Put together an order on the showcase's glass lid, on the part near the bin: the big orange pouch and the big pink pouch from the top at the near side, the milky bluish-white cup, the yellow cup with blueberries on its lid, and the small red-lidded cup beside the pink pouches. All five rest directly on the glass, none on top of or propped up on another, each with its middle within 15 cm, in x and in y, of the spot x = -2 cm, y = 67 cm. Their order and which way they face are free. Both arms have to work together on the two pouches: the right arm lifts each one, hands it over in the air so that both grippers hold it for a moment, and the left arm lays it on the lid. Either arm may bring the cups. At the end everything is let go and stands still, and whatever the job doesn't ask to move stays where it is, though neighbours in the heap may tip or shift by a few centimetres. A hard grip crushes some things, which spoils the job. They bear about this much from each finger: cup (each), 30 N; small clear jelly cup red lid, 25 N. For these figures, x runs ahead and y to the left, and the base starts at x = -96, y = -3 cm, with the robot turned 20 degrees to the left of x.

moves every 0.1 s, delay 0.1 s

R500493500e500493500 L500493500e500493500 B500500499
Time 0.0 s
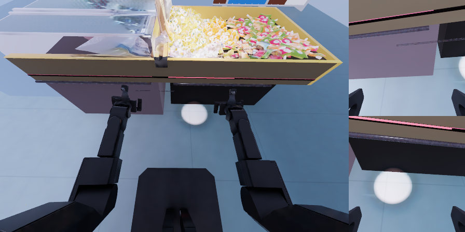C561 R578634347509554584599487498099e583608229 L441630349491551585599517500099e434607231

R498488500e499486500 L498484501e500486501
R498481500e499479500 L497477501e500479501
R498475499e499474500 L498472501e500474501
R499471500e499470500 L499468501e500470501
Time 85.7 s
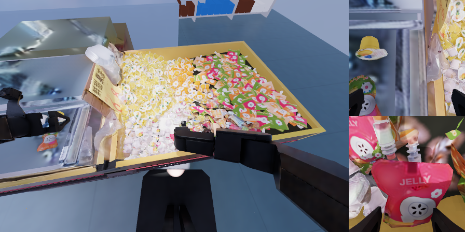C560 R515666297511599504599489500054e572592278 L395596298497580559599495512098e376557195

R492456523522485516500e539496490 L553509500500501471500
R488460514517484518500 L544509500500499470500
R487461512515482519500 L544510500499499469500
R488460515515483519500 L543512501498499469500
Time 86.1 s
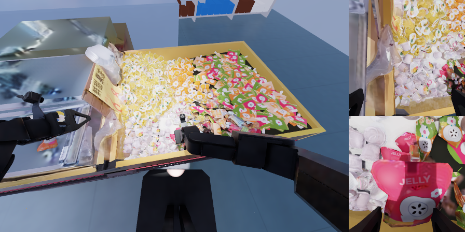C560 R509652304482594529596511525054e586590274 L416597298532574559588454511098e383570195

R489460514514483518500 L542513501498498469500
R486461511513482519500 L541514501498498469500e539542497
R485461512513482519500 L543514501498499468500e543541497
R484463512513483517500 L543514502497498467500
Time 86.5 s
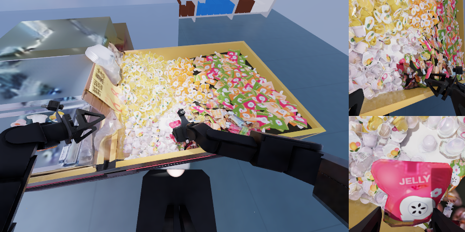C560 R501638305447578534578530555054e597586271 L433600298561553559559420512098e396585194

R481464512513483517500 L542514501497499469500
R477464514514483518500 L542513501498499470500
R478469517515484517500 L541513501497499470500
R483479516514485515500 L535512501497500475500
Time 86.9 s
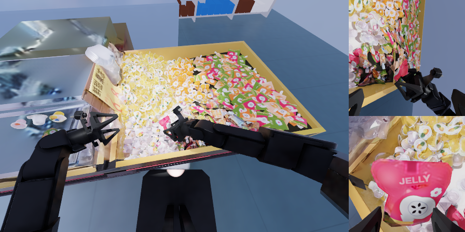C560 R488623304416548523544538581054e600582273 L450603299578522559517402514098e413597193

R483484514514485515500 L529512501497500480500
R480486513514484515500 L521509501498500486500
R473486510513483515500 L516508500498500490500
R470485509513483515500 L510504500498500494500
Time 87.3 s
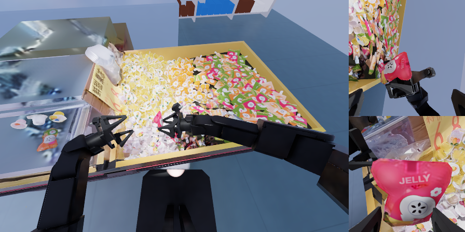C560 R480616304403524509516531594054e596580278 L456604299580510559501401516098e421601192

R472487509513484514500 L507504500498501497500
R477492511511488511500 L506503500
R480494510509491508500 L506502500
R486495509507494505500 L505503499
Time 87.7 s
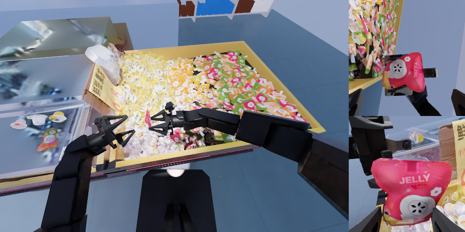C560 R471612303401503491491519598054e586580285 L456605299580509559500401516098e422601193

R490495509505496503500 L505502499
R495496508504498501500 L504502500
R497496508503499499500 L503501500
R498495506503499500500
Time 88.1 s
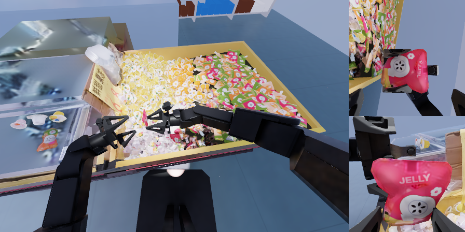C560 R469612304401501487488517598054e582579288 L457605299581509558499401517098e422601193

R497494506503500500500
R497495506503500499500
R497494505
R497494504
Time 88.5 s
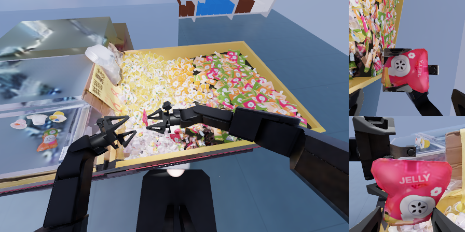C560 R469611305401501487487515598054e582579288 L458605299581509558499401517098e423601193

R498497502
hold
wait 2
L506500504
L512499509500499500500
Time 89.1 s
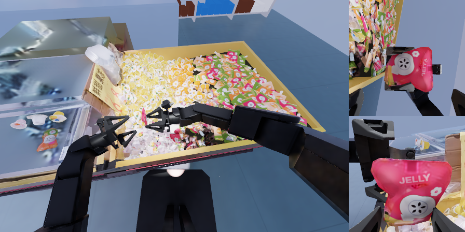C560 R468611305401501487487514598054e581578289 L459605300581508558497402517098e424603194

L519499514
L522499516501499502500
L520498514
L516498511
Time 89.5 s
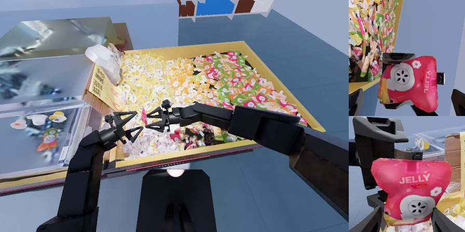C560 R468611305401501487487514598054e581578289 L467605306580508559497401517098e427605199

L511500509
L509501508
L505502504
L501502501
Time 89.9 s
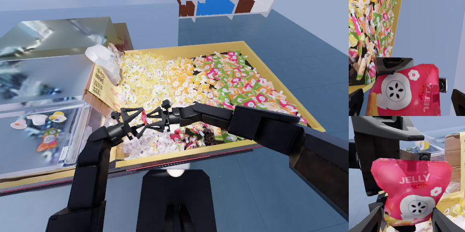C560 R468611305401501487487514598054e581578289 L470605308580508559497401516098e429607202

hold
hold
hold
hold
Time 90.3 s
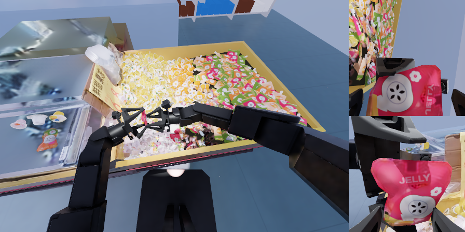C560 R468611305401501487487514598054e581578289 L470605308580508559498401516098e429607202

L499500500500500500495
L499500500500500500495
L499500500500500500490
L500499500500500500490
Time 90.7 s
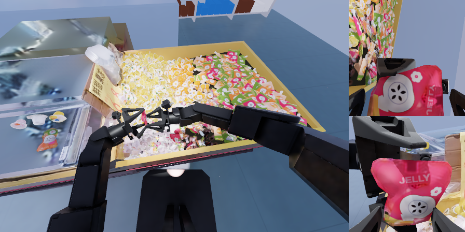C560 R468611305401501487487514598054e581578289 L470606308580508559498401517091e429607202

L500499499500500500490
L500499500500500500490
L500499500500500500490
L500498500500500500490
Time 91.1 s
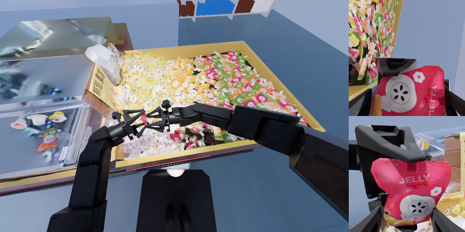C560 R468610305401501487487514598054e581578289 L470606308580509559498402518076e429607202

L500498500500500500490
L500498500501500500490
L500498500501500500490
L500499500500500500495
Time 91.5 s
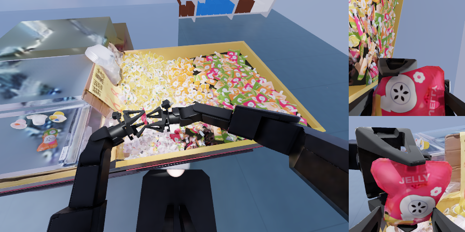C560 R468611305401502487487514598054e581578289 L470606308580509559498402517073e429607202

L500499500500500500495
L500499500500500500495
L500499500500500500505
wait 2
R500500500500500500540
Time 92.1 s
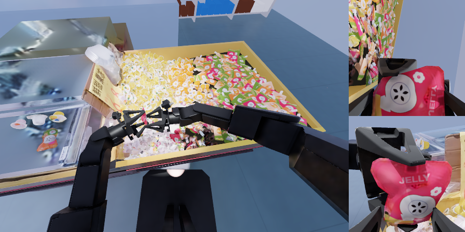C560 R468611305401502487487514598054e581578289 L470606308580509559498402517073e429607202

R500500500500500500540
R500500500500500500534
R500500500500500500515
R500500500500500500506
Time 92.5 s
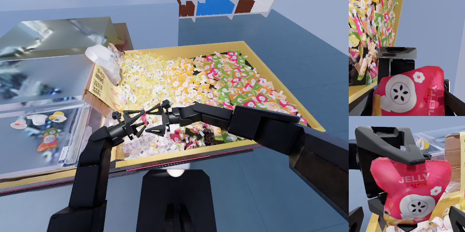C560 R468611305401502487487514598098e581578289 L470606308580509559498402517073e429607202

hold
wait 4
R509500501
R517500502
R536501504 L491497498
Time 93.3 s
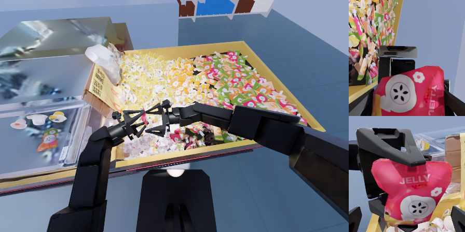C560 R469610305401501486486514598098e584577288 L470606308580509559498402517073e428607202

R554503508 L482495497
R564503508 L463492494500499504500
R564502506 L444491491499499509500
R553501503 L431488485498499519500
